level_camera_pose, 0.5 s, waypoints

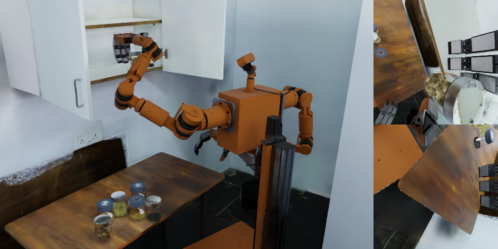R 187 963 2043, 0 98 -18, 62 -14 -77, 114, tips -129 -30 147, -223 -160 112, -204 -195 107, -176 -221 95. L -297 337 2032, 20 98 0, -96 20 20, 54, tips -129 53 135, -171 139 123, -118 141 128, -90 163 116. Base. Head 28 33. Camera 1128, 0 34 94, 100 0 0
R547741761500598482562486423114t500500500i500500500m500500500r500500500 L426584758520598500404520520054t500500500i500500500m500500500r500500500 B500500500 E500500

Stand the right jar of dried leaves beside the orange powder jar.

Rm499500500r501500501 L423583760520598501404519521052t500499500 E499500
